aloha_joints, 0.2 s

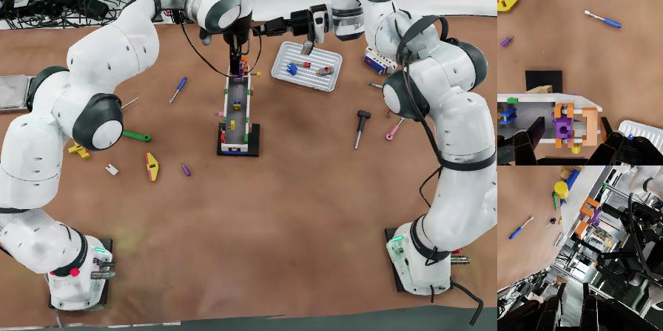R joints 30 40 -15 -86 101 100 115, 641 -47 306, -8 99 -13, -51 7 86, 26. L joints -42 38 -4 -65 4 102 -130, 537 22 279, 1 2 -100, 100 -8 1, 76. Camera -271 20 1221, 43 -2 -90, -4 -100 0
[-0.734, 0.663, -0.071, -1.133, 0.074, 1.780, -2.274, 0.87, 0.522, 0.704, -0.263, -1.509, 1.756, 1.746, 2.000, 0.29]

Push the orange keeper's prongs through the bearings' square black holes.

[-0.732, 0.692, -0.075, -1.098, 0.053, 1.783, -2.268, 0.88, 0.522, 0.704, -0.263, -1.509, 1.756, 1.746, 2.000, 0.30]
